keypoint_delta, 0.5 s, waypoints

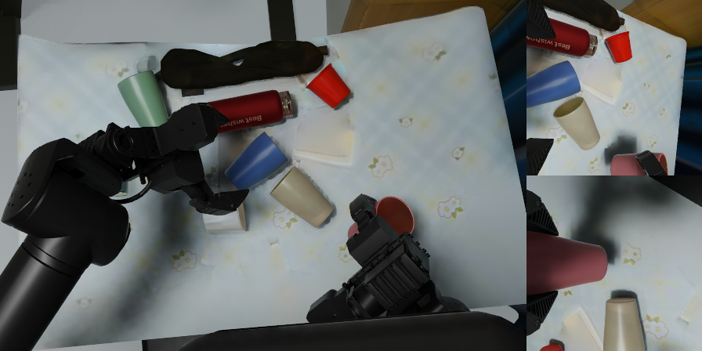R 193 880 62, 24 91 33, -69 -8 72, 67. L -37 851 160, 59 79 17, 27 0 -96, 108. Camera 1009, 0 99 15, 100 0 0

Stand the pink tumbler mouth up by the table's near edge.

R486531450530474539526482521 L560519502451512451529512461
